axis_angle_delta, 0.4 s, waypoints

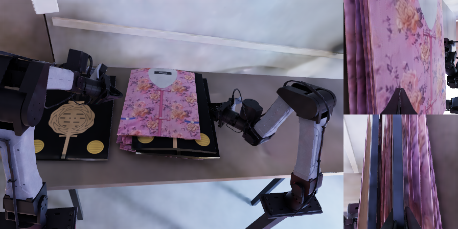R 405 -181 63, 74 65 -20, -7 -22 -97, 8. L 399 179 120, 25 -83 -50, -9 -53 84, 0. Camera -256 190 755, 65 -22 -73, -14 -97 17

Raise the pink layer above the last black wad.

right position: 0.1 0.1 0.3; rotation: 0.34 -0.84 0.42 1.0; gripper: 0.0
left position: 0.7 -2.1 -0.4; rotation: 0.88 0.41 0.26 3.8
